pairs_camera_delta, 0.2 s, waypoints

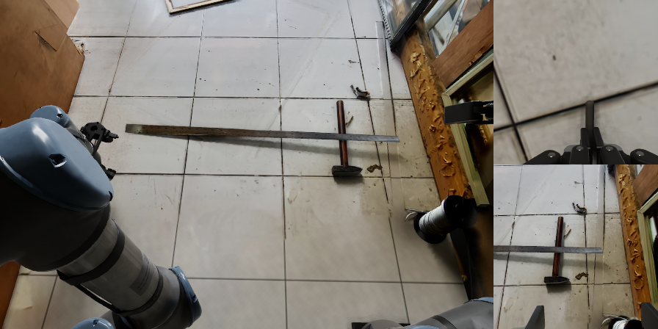R 390 -80 556, 2 -3 100, 100 1 -2, 88. L -430 48 968, 0 47 89, 95 27 -14, 7. Camera 892, -1 -47 -89

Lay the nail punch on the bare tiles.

L: position x=+0 y=-5 z=-10 rotation rx=-0.1 ry=+0.0 rz=+0.0 grip=-7
